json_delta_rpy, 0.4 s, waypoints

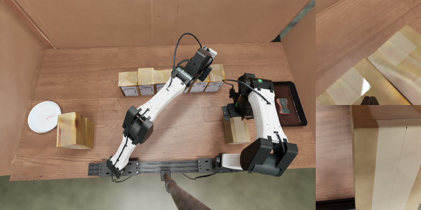R 210 -326 157, -23 -14 -96, 1 -99 15, 93. L 458 -184 220, 57 -53 -63, -68 -74 0, 0. Camera 34 43 908, 32 0 -95, -3 -100 -1

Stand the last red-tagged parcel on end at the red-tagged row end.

{"right": {"position": {"x": -4.6, "y": -19.2, "z": -3.4}, "rotation": {"roll": -3.9, "pitch": 2.1, "yaw": 0.0}, "grip": 1.00}, "left": {"rotation": {"roll": 0.0, "pitch": 0.1, "yaw": 0.0}}}
